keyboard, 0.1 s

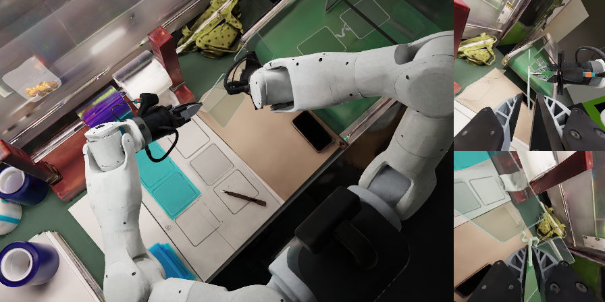R 58 902 490, -22 83 52, -18 -56 81, 5. L -84 876 392, 75 33 57, 60 -71 -38, 26. Camera 1225, 0 96 29, 100 0 0

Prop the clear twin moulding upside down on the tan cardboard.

R> f1 x5 L> d1 w1 x1
